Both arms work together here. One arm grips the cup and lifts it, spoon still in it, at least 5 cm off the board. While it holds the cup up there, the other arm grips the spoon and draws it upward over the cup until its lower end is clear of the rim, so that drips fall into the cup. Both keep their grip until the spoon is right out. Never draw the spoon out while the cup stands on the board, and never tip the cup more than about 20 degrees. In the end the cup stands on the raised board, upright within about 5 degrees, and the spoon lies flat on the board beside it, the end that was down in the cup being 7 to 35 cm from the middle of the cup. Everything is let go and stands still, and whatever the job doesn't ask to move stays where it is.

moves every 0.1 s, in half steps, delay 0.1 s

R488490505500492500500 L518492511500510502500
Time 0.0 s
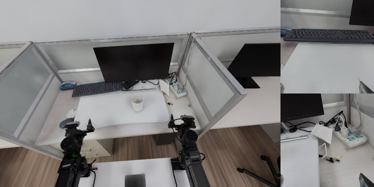C550 R558671345496508600599516503088 L402670335487511599598490514088

R476482509502486500500 L535484524500518502500
R461466512506478500492 L556472535504528502500
R455456516508476500492 L566462539508532504500
R459460514508478500495 L560464535508530504500
R461462514510478500495 L561468533510528502500
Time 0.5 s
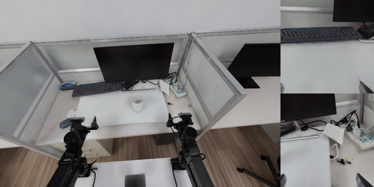C550 R552668347484509598598516515081 L412669342502515599600491499088

R459464514508478500495 L568472535508530502500
R457464514508478498500 L568474535508530502500
R459466514510478498494 L568474533510528502500
R459470514508478500495 L573480531510528502500
R457468514508476500500 L577484532510530502500
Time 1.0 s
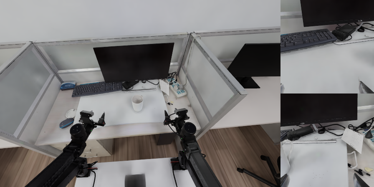C550 R543664351468507595594516531073 L427668350523514596597493478088

R457468514510476500494 L577488530510530502500
R457472514510476500494 L579490526510528502500
R457472514510478498500 L579492524510528500500
R472476509508486498500 L549490514508518500500
R472478507508486500495 L552494510508518500500
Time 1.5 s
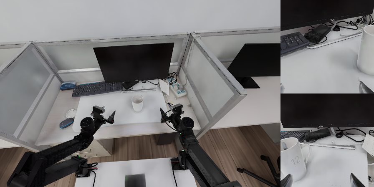C550 R534660354453504588587515546067 L444670357542514589591495458088

R465482510506482500495 L563504513508520500500
R457482512508476500500 L577512514508524500500
R472482507508484500500 L550498508508516500500
R472482505508484500495 L550500506508516498500
R468486508508482498495 L560512507508518500500
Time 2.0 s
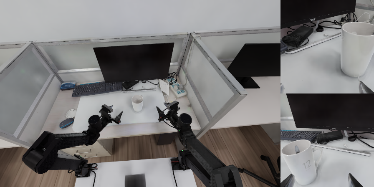C550 R527658356442502582581515557062 L456674360554513583584497446088

R461490510508480498500 L570520505506520500500
R472488507508486500500 L550504504508514498500
R478486505508488500494 L538500506508510498500
R480490503508488500494 L536504508506510498500
R480492503506488500500 L536506508504510500500
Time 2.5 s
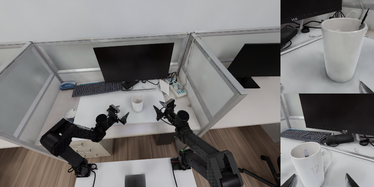C550 R521658358433501575574513566055 L468679362562512578579498438088

R482492501506490500500 L530504503504508500500
R484490501506492500500 L524502503504506498500
R486492501506494500500 L520500503504506498500
R488492501504494498500 L518498503504504498500
R490492502504494498500 L518498501504506498500
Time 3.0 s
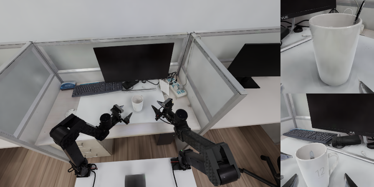C550 R518658359429499571570512570053 L473682363565512575576498435088

R490494502504494500500 L518500501504506500500
R490498502502494500500 L518498501504504500500
R494494500 L514496499
R496492500 L506494498
R496494500 L502492500
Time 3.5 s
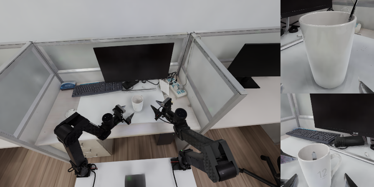C550 R516658359427499568568512573053 L476683364566512574575499433088

R498494500 L502492500
R498494500 L502492500
R498494500 L502492500
R498496500 L502494500
L502494500
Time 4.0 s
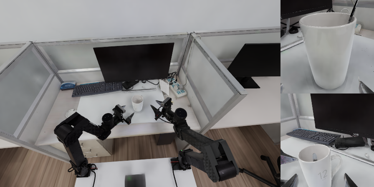C550 R516658359427499568567511573053 L476683364566511574575499433088

L502496500
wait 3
L510502506
L521504515
L537514526
L545522530498500500500
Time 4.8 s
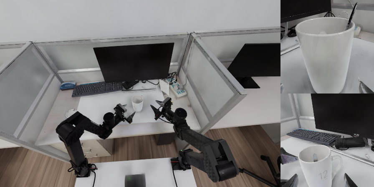C550 R516657359427499568567511573053 L479682366567509574574500433088

L542522534
L538514538
L530508535
L527510529
L519512521
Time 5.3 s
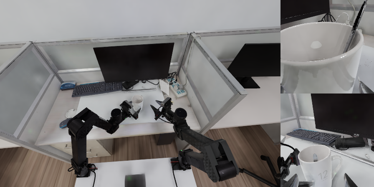C550 R516657359427499568567511573053 L489683374567509574574500433088

L515512517
L508512510496500500474
L502510504498500500474
L498510500498500500483
L498510500498500502483
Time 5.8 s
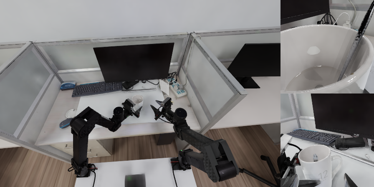C550 R516657359427499568567511573053 L491684377567509573574500432079

L498510500496500502483
R494490502506498504500 L498494500
R486480501510496508500 L498478500
R472464505515492517488 L498450500
R464456508519490521488 L500422502
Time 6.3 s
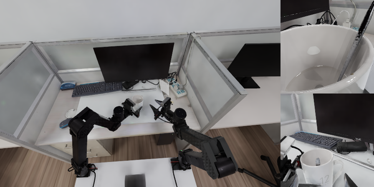C550 R514655359425494566565509575051 L491684376567513573574500432079

R470462509517492519486 L502414504506498494490
R482474509511496515492 L504412508513498489490
R490486510508498510495 L506420506515500489490
R492492510504498508500 L506428506515500489490
R494492508504498508500 L506428506515500489490
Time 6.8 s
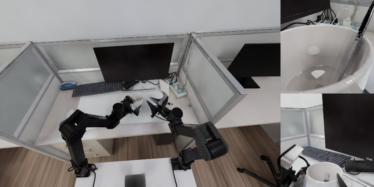C550 R508649361423479559559507580035 L490678376566519573574499433079

R494492506502498506500 L508426506517500489490
R494494506502500506500 L508424506517500487490
R492496508502500506500 L506422506517500487490
R496500506 L506428506517500489490
L506434506517500489490
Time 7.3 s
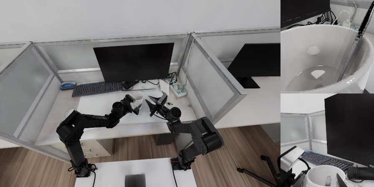C550 R506647362422473557558507581035 L490675376566519573574499433079

L506440506517500489490
R502504504 L506442506515500487490
R502504504 L506440506515500487490
L506440506517500489490
L506446506515500489490
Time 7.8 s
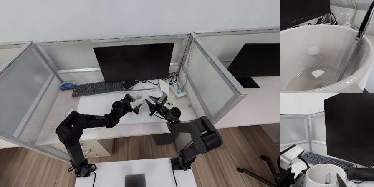C550 R506647362423473558558507581035 L491673376566518573574499433079

L504464504510500492490
L500486500
hold
hold
hold
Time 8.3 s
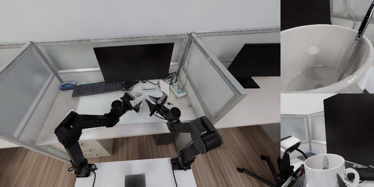C550 R506647363423473558558508581035 L491667377567511574574500433079

hold
R494500508
R485502515500498502500
R475498525500498502495
R469494527500498504495
R471492525500500502494
R475496523
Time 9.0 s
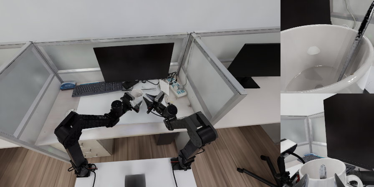C550 R501647367423472557557509582030 L491667377567511574574500433079

R479494519500500500495
R483496515
R492498508500500500474
R496500502500502498475
R498502500500500498488
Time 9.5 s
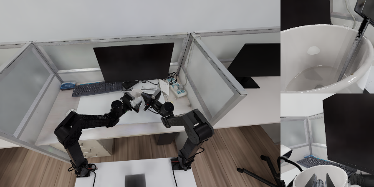C550 R497646371423472557557510582010 L491667377567511574574500433079

R498502500500500498492
R500500500500500498492
R500500500500500498492
R500492500
R500484500
R500464498
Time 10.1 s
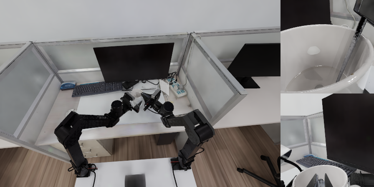C550 R497646371423473558557510581009 L491667377567511574574500433079

R500446498
R500422498
R498408500
R498400500
R498404500
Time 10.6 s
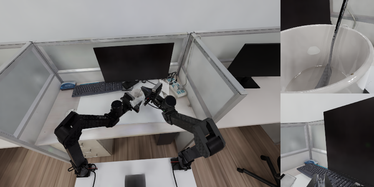C550 R497629371423471557557509581009 L491667377567511574574500433079

R498406500
R498404500
R500442500
R500482502
R500504504
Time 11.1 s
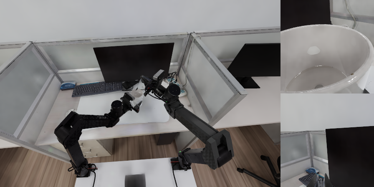C550 R497609371423472557557509582009 L491667377567511574574500433079

hold
R500496500
R500496500
R502496500
R500496500
R500496500
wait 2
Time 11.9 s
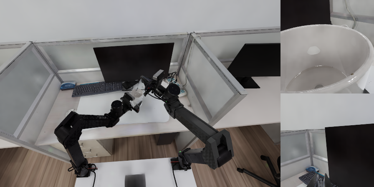C550 R497610371423473558557510581009 L491667377567511574574500433079

hold
R514500509494500498492 L500510502
R525502517486502495492 L500520502
R543512530471502489492 L500538500
R550520534461500486492 L498556500
R552534539457502484492 L498562500
R548546536455500484492 L498556500
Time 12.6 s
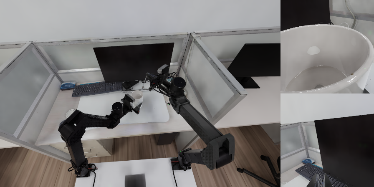C550 R506610378424487563561518577009 L492673377567510574574500433079

R544556536455500484492 L498546500
R542562534455500484492 L498542500
R537566530455500484492 L496538502
R535570526455500484492 L496536500
R531574521457500484492 L496532500
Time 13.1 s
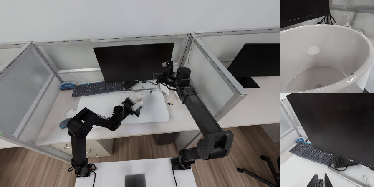C550 R517621388427518566567534566009 L492681377567510574574500433079

R527576519457502486492 L496530500
R521576515457502486492 L496526500
R521578513457502486492 L496522498
R520580511457502484492 L496520498
R518582511457502484492 L496520498
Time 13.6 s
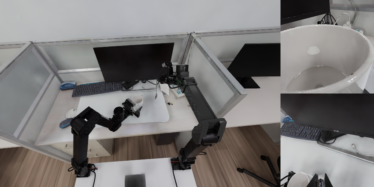C550 R523637394433546558574545550009 L492684377567508574574500433079

R514580507457502484492 L496520498496500504490
R514580505457502486492 L496520498496500504490
R512580501457504486492 L496520498494500504490
R508582498457504486492 L496520498494500504490
R506580496457504484492 L496518498494500504490
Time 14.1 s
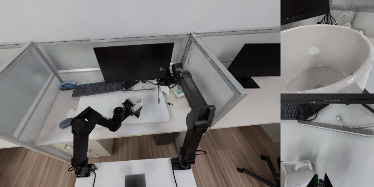C550 R526655398442570541581548533009 L492684377567508574574500433079

R500580494457502486492 L496518498496500504490
R500578492455502486492 L496518500496500504490
R500578490455504486492 L498516500496498504490
R499578486455506486492 L498516500494498504490
R497578484453506486492 L498516500494498504490
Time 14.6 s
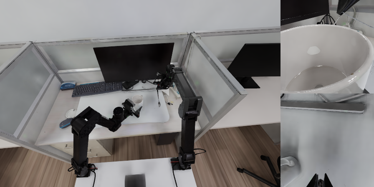C550 R527674400453586518588544517009 L491684377568508573573500432079

R495578484464504490492 L498516500496500504490
R493580480474504495492 L498516500496500504490
R495548486488502499492 L498514500496500504490
R492540494494502502492 L498514500
R492544492 L498514498
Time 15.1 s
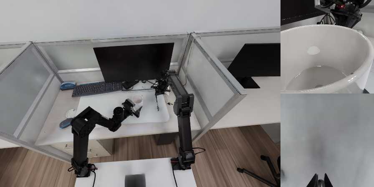C550 R526690399459591503591541507009 L492684377568508573573500432079

R492538490 L498512498
R492524492 L498512498
R494506494498500502514 L498512498496500502514
R496498492498500502514 L498512498496500502509
R496496490496500502512 L500508498498500502507
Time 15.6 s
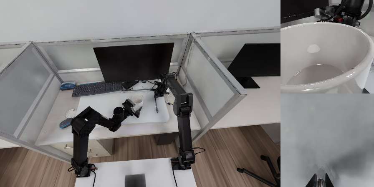C550 R525697399459591503591541507015 L491687376567512573574499432082

R498496490 L506464504510500492500
R498496490 L508458504512500491500
R499496488 L506468502508500492500
R498496492 L504482502504500496500
R502480494 L489490487
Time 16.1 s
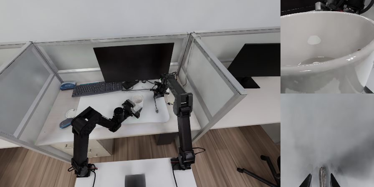C550 R525697398459591502591540506022 L491687377567512574574499433086

R508464496 L475494471
R508448498506500504500 L460492458
R510444498512502505500 L458488456
R506448498514500505500 L462486462
R502468502510498504500 L479492477
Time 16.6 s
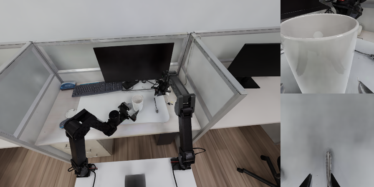C550 R527688398458591506591542507022 L484684369566511574575499433086

R500460502510498504500 L473478471
R500440502516500505500 L462458458
R498448502514500505500 L471468469
R498474504508500504500 L489498487
L498518496494502504500
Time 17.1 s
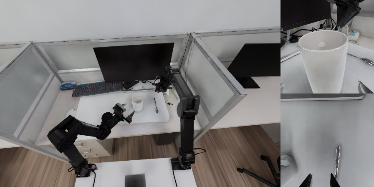C550 R526677398455588514589543511022 L478676362566508574575500433086

R500506502 L500512498
R500506502 L500510498
R500506502 L500510500
R500506502 L500508500
R500504500 L500506500
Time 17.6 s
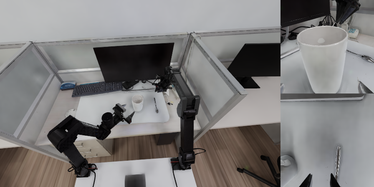C550 R526677398455588514589544511022 L478677362567510574574499433086

hold
hold
hold
hold
hold
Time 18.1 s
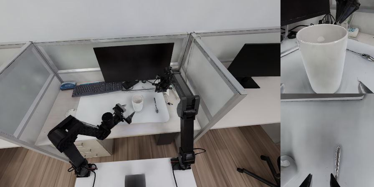C550 R526678398455588514589544511022 L478678362567511574574499433086

hold
hold
hold
hold
hold
